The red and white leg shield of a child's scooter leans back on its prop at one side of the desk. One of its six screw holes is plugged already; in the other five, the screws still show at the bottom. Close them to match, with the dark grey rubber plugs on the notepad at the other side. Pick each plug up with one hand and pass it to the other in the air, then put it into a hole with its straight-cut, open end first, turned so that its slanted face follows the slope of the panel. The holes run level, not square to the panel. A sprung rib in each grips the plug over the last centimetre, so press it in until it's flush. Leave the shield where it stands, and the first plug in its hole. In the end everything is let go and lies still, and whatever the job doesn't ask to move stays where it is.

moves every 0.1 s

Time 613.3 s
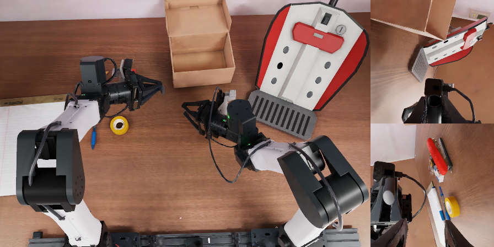C570 R498698334419530551518595474033 L486695349591527530518406529012

R489466512510502505500 L513506489495501498500
R489466512510502505500 L512507491496501498500
R490464512510502505500 L511508491496501499500
R490463512510502506500 L507509491495501499500
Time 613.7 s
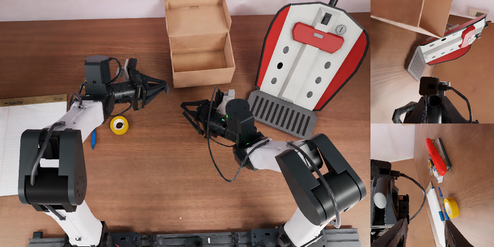C570 R498699334419530551519595474033 L489694349592526529517406529012

R491463511510502506500 L505510491496500500500
R491464510510502505500 L503510491496500500500
R491463510510502505500 L503510491497501500500
R491463510511502505500 L504510490497501500500
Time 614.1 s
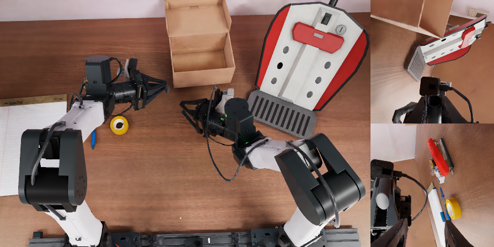C570 R497697335419528551518595475033 L489694349592526529517406530012

R494467509509502505500 L504510490497501500500
R497474506507502504500 L503507492
R499482503504501503500 L501503496
R499490501
